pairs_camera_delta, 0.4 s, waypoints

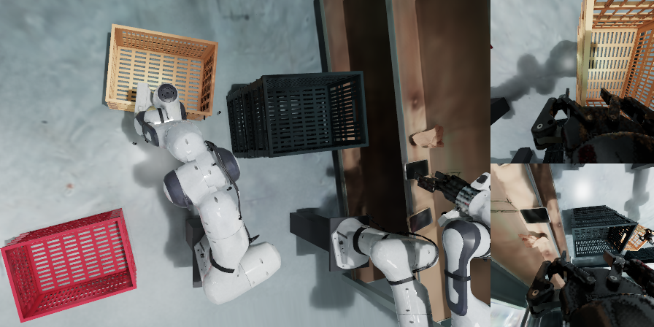R 619 37 1234, -31 -37 88, -95 5 -31, 88. L -366 -247 1563, -29 -2 96, 8 -100 1, 77. Camera 1901, 30 3 -95

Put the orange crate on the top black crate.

R: position x=+0 y=+0 z=+0 rotation rx=-0.1 ry=+0.0 rz=+0.0 | L: position x=-15 y=-4 z=+44 rotation rx=+0.3 ry=-0.3 rz=+0.5 grip=-25
